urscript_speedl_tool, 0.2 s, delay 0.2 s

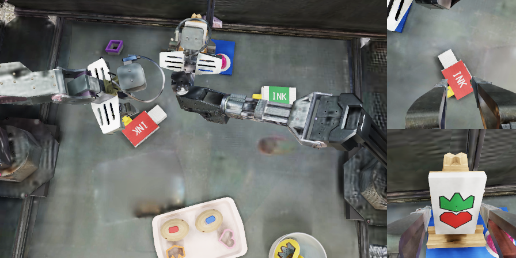R 14 902 477, 10 43 90, 99 2 -12, 56. L -125 824 273, 49 86 14, 27 0 -96, 26. Camera 1015, 1 97 25, 100 -1 0

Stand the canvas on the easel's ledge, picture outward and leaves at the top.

speedl(in_tool([-0.001, -0.001, 0.001, 0.01, 0.00, -0.01]), a=5) # right
rq_move(195) # right
speedl(in_tool([0.000, 0.000, 0.000, 0.00, 0.00, 0.00]), a=5) # left
rq_move(152) # left
